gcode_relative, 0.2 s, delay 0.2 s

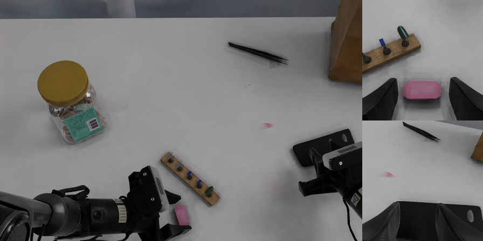R 379 -181 57, 82 34 -46, 38 -92 1, 35. L 256 87 29, 26 -69 -68, -93 -36 1, 53. Camera -15 21 881, 48 7 -87, 5 -100 -5

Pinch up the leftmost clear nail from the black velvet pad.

T1 G91 G1 X6.9 Y-4.9 Z-8.8 A0.0 B0.1 C-0.2 S34.0
T2 G91 G1 X-0.5 Y-0.2 Z0.0 A0.0 B0.0 C0.0 S53.8
